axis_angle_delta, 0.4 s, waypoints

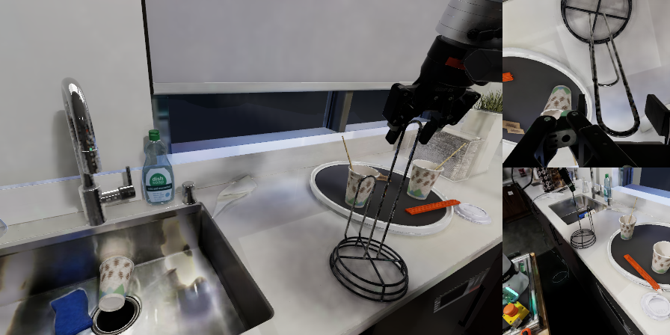R 442 116 316, 30 -7 -95, 24 97 0, 62. Camera 134 551 446, 84 -36 -41, -37 -93 6

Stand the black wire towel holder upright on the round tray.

position: 0.0 -0.1 -0.4; rotation: -0.41 0.00 0.91 1.2; gripper: 4.5
